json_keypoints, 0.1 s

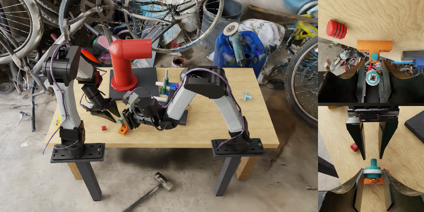R 157 145 485, 50 80 -32, 84 -54 -1, 33. L 184 193 454, -26 -43 -87, 87 -50 -2, 31. Camera -578 26 1402, 66 -3 -75, -4 -100 0
{"right": {"points": [96.2, 49.4, 523.5, 134.2, 159.7, 484.8, 179.1, 131.2, 484.3]}, "left": {"points": [215.4, 244.1, 558.1, 206.0, 180.3, 453.7, 161.4, 206.0, 454.7]}}

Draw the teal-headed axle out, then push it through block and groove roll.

{"right": {"points": [96.2, 49.9, 523.7, 148.0, 151.3, 484.5, 164.9, 140.6, 484.3]}, "left": {"points": [213.0, 233.8, 545.9, 207.4, 169.2, 441.9, 163.9, 193.3, 441.1]}}
